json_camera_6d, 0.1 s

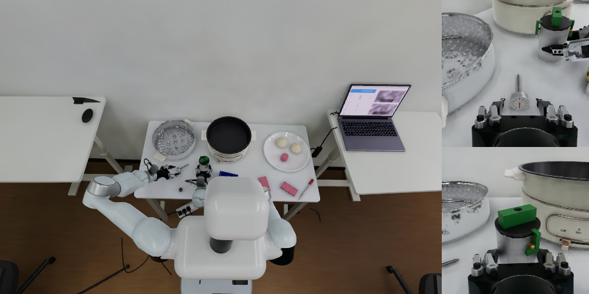R -108 118 1582, 2 -57 82, 100 3 0, 64. L -289 154 1566, 57 -7 82, 63 68 -38, 53. Camera 1465, 1 -50 -86
{"right": {"position": [-0.108, 0.118, 1.582], "rotation": [0.025, -0.820, -0.572, 1.000, 0.031, -0.001], "gripper": 0.064}, "left": {"position": [-0.289, 0.154, 1.566], "rotation": [0.527, -0.730, -0.434, 0.626, 0.680, -0.382], "gripper": 0.053}}

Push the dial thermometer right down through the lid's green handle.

{"right": {"position": [-0.108, 0.118, 1.582], "rotation": [0.025, -0.820, -0.572, 1.000, 0.031, -0.001], "gripper": 0.023}, "left": {"position": [-0.287, 0.153, 1.574], "rotation": [0.524, -0.734, -0.432, 0.632, 0.675, -0.380], "gripper": 0.013}}
